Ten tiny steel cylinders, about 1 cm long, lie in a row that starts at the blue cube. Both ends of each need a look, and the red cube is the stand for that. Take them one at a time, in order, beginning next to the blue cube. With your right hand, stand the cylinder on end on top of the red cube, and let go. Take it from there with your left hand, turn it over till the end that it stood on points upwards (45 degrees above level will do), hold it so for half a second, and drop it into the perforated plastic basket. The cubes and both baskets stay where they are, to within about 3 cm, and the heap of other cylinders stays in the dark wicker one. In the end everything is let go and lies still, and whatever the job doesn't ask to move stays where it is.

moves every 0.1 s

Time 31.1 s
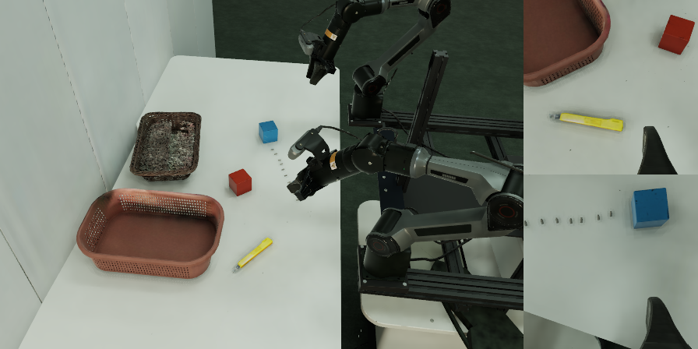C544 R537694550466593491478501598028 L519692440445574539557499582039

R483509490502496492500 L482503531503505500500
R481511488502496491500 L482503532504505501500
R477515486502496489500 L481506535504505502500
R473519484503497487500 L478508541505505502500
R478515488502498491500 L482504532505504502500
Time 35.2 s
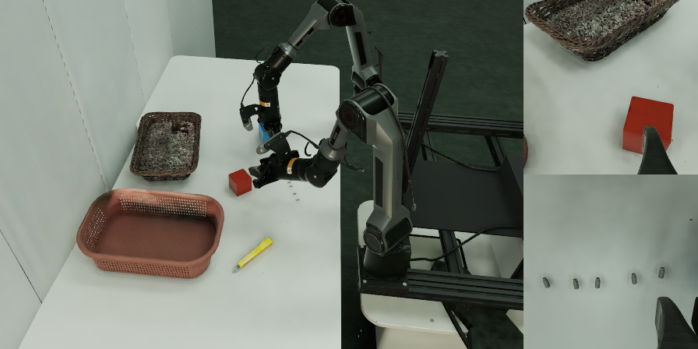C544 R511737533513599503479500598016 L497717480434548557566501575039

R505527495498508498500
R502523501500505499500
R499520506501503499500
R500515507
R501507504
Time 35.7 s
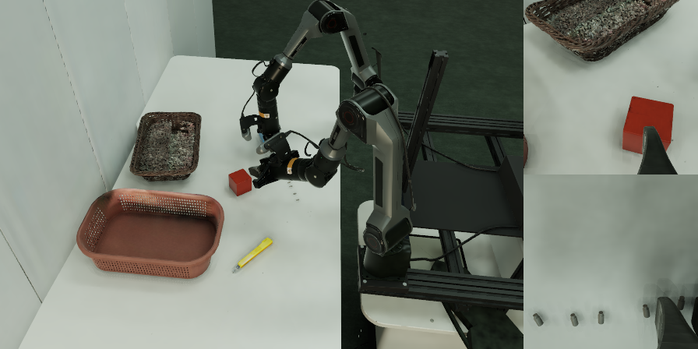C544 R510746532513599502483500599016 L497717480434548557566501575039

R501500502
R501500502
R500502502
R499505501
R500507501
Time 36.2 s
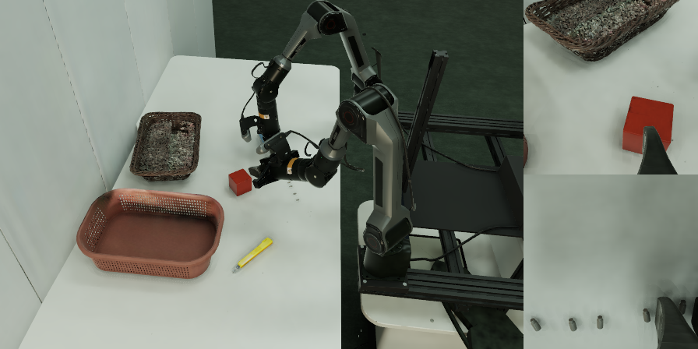C544 R510747532514599502484500599016 L497717480434548557566501575039

R500508502
R500510502
R500510502
R500507501
R500504501
R500504502
R500505502
R500505502
R500505502
R500505502
R500505501
R500504502
R500505502
R500505502
R500505501
R500505501
R500505502
R500505502
R500506501499500500495
R500507500499500500495
R500507499499500500495
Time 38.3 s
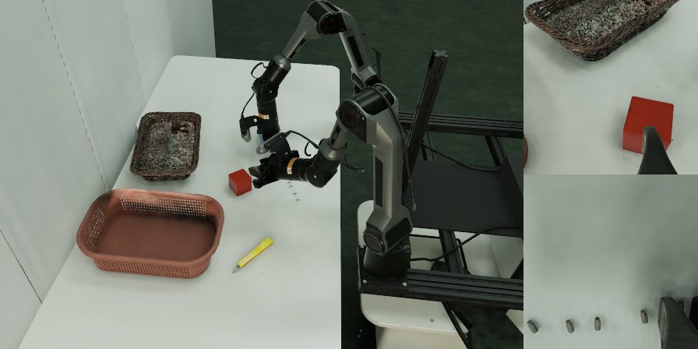C544 R510747532514599502484500599012 L497717480434548557566501575039

R500508499499500501495
R500504499499500501495
R500501499499500500495
R501502499499500500495 L499502501
R502503499 L498504501
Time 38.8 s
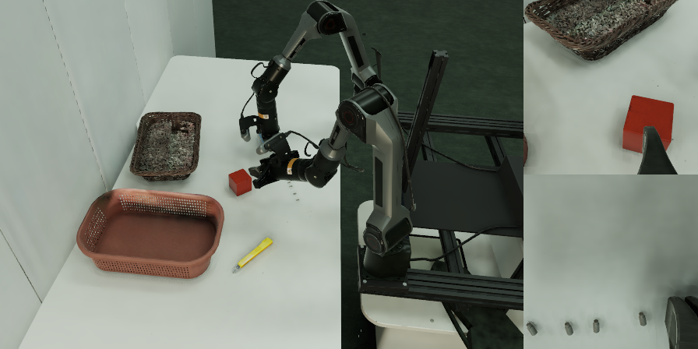C544 R510747532513599502484500599003 L497718480434549557566501575039

R502503499 L497505501501499501500
R502504499 L496504502
R502501499499501500508 L496503503
R502497499 L496503503
R501488498499497506500 L496502503
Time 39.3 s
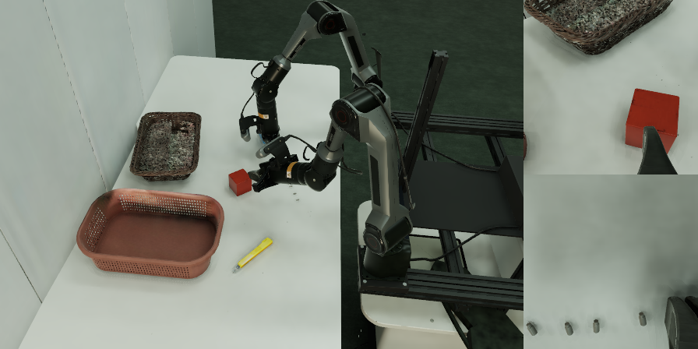C544 R510746532513599502484500599003 L497721480433549556566503575039

R499480496498493513500 L495501503503499501500
R497476494497489518500 L495500504503499502500
R495477494497487520500 L494500504503499502500
R494479493497485521500 L494500504503499501500
R494479492497485521500 L494499505503499501500
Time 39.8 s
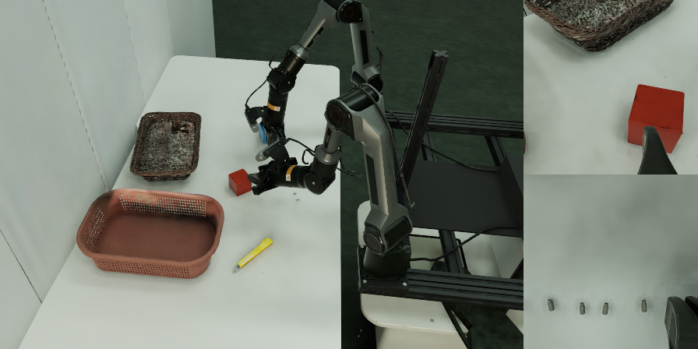C544 R508738530488599498468498595003 L496724480433548556565503576039

R492479489496485521500 L494498505503500501500
R491480487495485521500 L494498504503500502500
R490480485493485520500 L495499504503499501500
R489480484493485520500 L495499505503500501500
R488480482492484520500 L495499504503500501500
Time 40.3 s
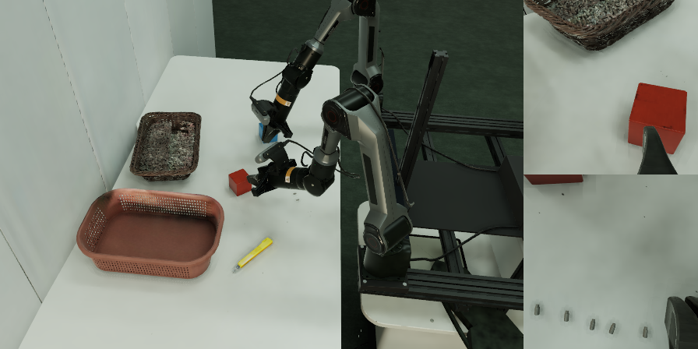C544 R503731524462591485451494587003 L496725481432547556565503576039

R488481479492484520500 L494498504503499501500
R487481477491484519500 L494497505503499502500
R486482476490483519500 L494497505503500501500
R484483475489483518500 L495497504503500501500
R484485475488483517500 L495498503503500501500
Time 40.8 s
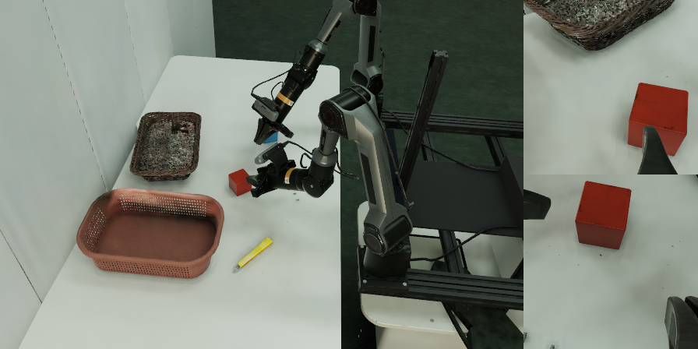C544 R497724513447575462433490574003 L495726481432546556565503576039

R485490474487484514500 L495498503503499501500
R486493474486483512500 L495498504503499501500
R487495475484484510500 L495497504
R486495477484484509500 L495496504503500501500
R490495484488489507500 L495496503
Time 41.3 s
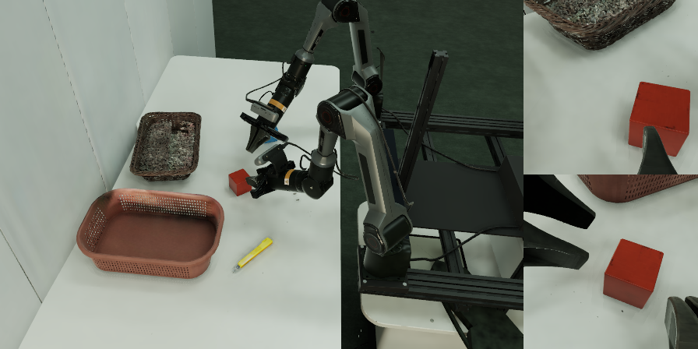C544 R492724502449558436419493558003 L495727481431546556565503576039

R491496487488491506500 L495496503
R492498489488491505500 L495496503
R492498492490493504500 L495496503
R494499493491493503500 L496496504
R495499494491494503500 L496496504
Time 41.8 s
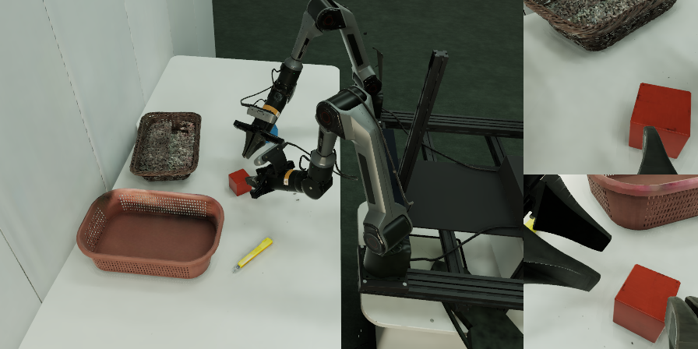C544 R489724498455546423413497549003 L494727482431545557564502576039

R495499496491495502500 L497497503
R496500497491495502500 L497497502
R496500497491494502500 L497497502
R496500498492495502500 L497497502
R497500499492496502500 L497497502
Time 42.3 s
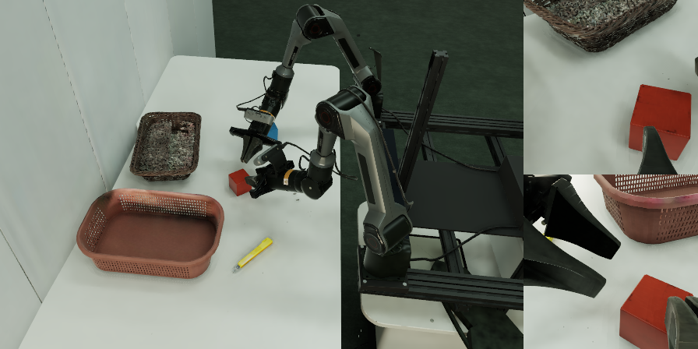C544 R488726495461536415409500542003 L494727482431545557565502576039

R498499500494498501500 L498497502
R498498501496499501500 L498498501
R497497502 L498498501
R497497502 L499498501
R497497503 L499498501
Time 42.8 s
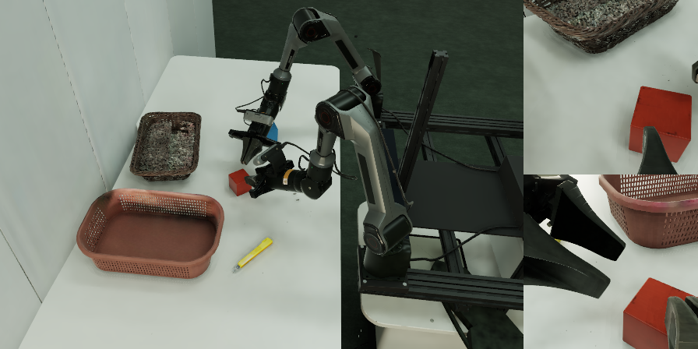C544 R488726494463533413408502540003 L494727482431545557564502576039

R497497503 L499498501
R497497503 L499498501
R497497503 L499498501
R498497503 L499498501
R498497502
R499498501
hold
R499499501
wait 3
R495502491497500502500
R492504483494500503500
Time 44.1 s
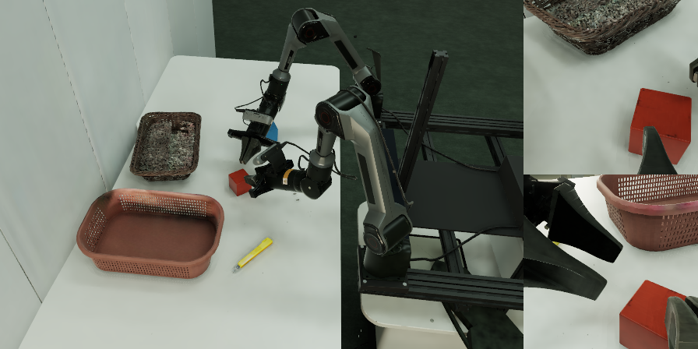C544 R487727494462531413409502540003 L494727482431544557564501576039

R490505480493501503500
R494502483495500503500
R495501485497500503500
R494501487
R495501489
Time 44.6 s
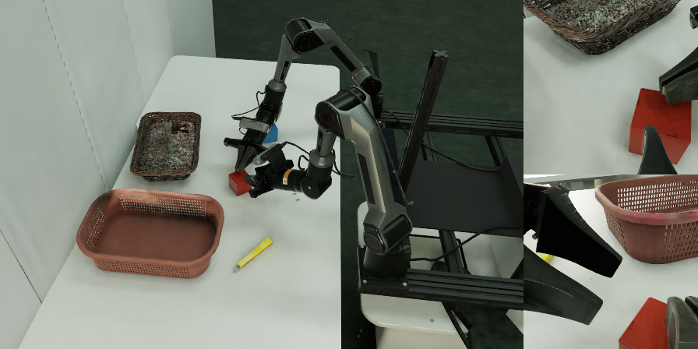C544 R484728488461525411409503540003 L494727482431544557564501576039

R497504493
R499507496
R500507497
R500506497
R499506497
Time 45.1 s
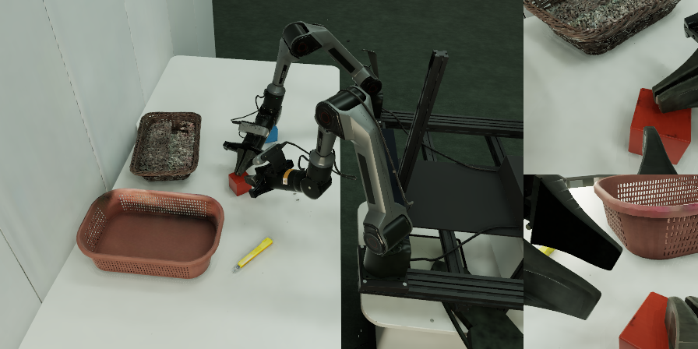C544 R484731488461525411409503540003 L494727482431544557564501576039

R499504497
R500501497
R500499498
R500499498
R500499498
R500499498
R500499498
R500499498
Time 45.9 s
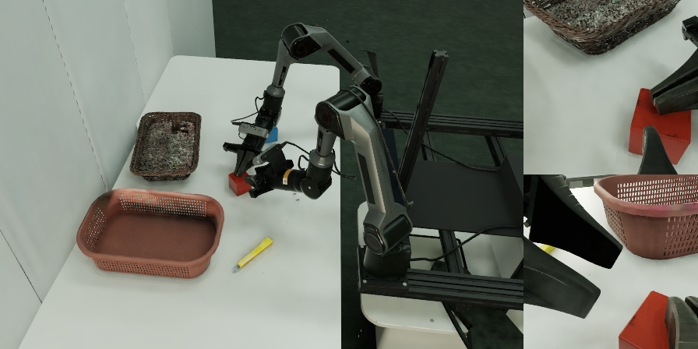C544 R484732487461524411409502540003 L494727482431544557564501576039

hold
hold
hold
hold
R500497500500500500519
